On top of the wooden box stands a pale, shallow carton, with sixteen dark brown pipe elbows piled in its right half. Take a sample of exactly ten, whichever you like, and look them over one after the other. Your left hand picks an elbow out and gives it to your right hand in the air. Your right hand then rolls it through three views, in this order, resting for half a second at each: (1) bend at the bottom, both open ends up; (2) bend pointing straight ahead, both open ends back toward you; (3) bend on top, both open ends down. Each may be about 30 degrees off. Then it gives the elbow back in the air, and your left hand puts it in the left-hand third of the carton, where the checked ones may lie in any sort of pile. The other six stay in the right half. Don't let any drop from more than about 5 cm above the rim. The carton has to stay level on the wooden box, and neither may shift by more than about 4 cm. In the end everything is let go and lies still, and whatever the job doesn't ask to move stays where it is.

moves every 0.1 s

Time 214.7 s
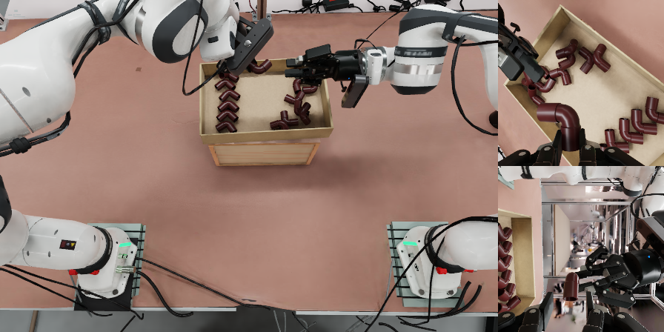C571 R520658370400500498500400500040e631592279 L499659374533594512434532432022e392592280

R502500507501503499500 L502497498499503497490
R502500505 L501497498500502498490
R501499503 L500497498
L500498498
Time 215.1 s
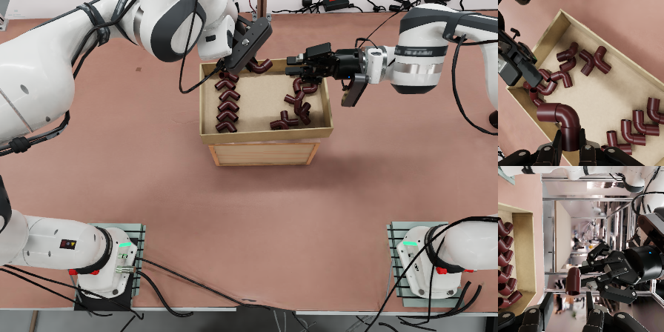C571 R521658371400501501499400499040e631592279 L499659373535593511433533434022e392592280

L500499498
L500499499
hold
hold
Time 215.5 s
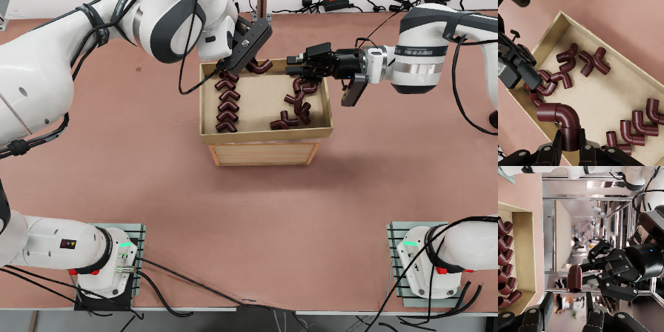C571 R521658371400501501499400499040e631592279 L499659373535593512433534434022e392592279

hold
hold
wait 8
R498501499500500501500
R494501499500500502500
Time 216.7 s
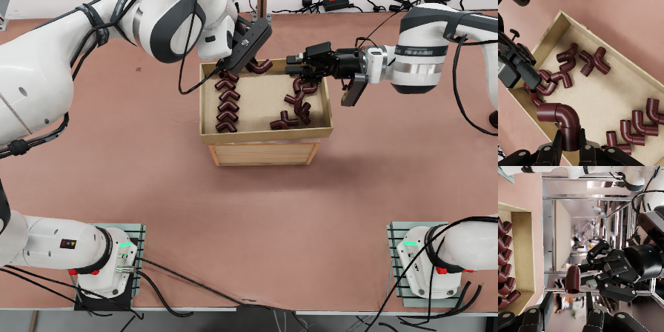C571 R521657371400501501499400499040e631592279 L499659373535593512433534434022e392592279

R486502499501499503500
R480503500501499504500
R479504501501498504500
R479506503501498504500
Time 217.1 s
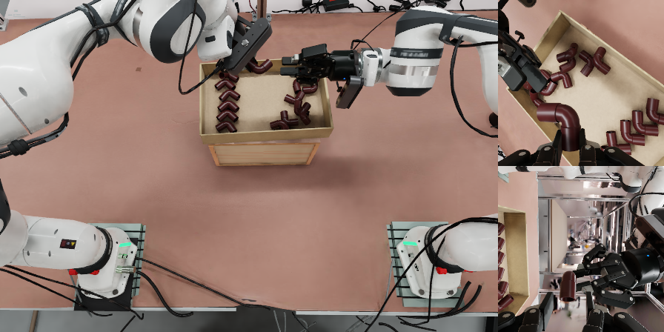C571 R517656370400498501502400498040e631592279 L499659373535593512433534434022e392592279

R484506506501498503500
R488506507
R491504508
R492503507
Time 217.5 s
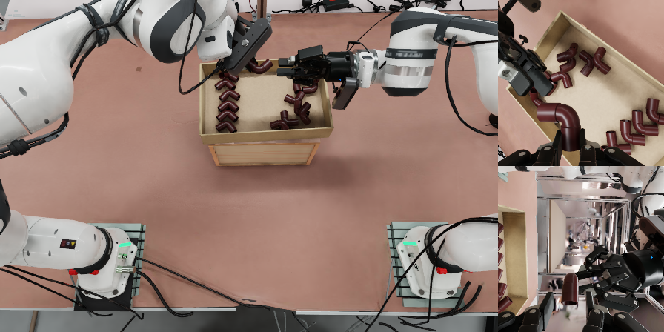C571 R515657370400497500503400497040e630592281 L499659373535593512433534434022e392592279

R493503506
R493503506
R491503505
R490502504
